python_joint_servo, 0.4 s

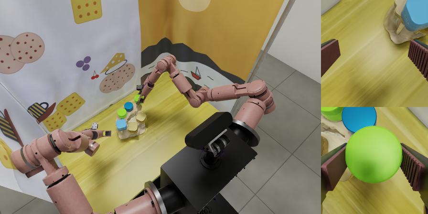R joints -38 104 107 -74 3 101 -37, 550 -95 187, 30 33 -90, 75 -66 1, 54. L joints 145 -77 -101 -101 -118 -11 -31, 484 204 204, 41 -34 -85, -65 -76 0, 80. Camera -143 292 1226, 44 -36 -82, -63 -78 0
right.servo_j([-0.664, 1.810, 1.871, -1.294, 0.044, 1.755, -0.652])
right.gripper.move(0.054)
left.servo_j([2.537, -1.351, -1.760, -1.771, -2.058, -0.188, -0.545])
left.gripper.move(0.080)

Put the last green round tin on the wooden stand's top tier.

right.servo_j([-0.695, 1.824, 1.874, -1.298, 0.041, 1.726, -0.662])
right.gripper.move(0.048)
left.gripper.move(0.081)
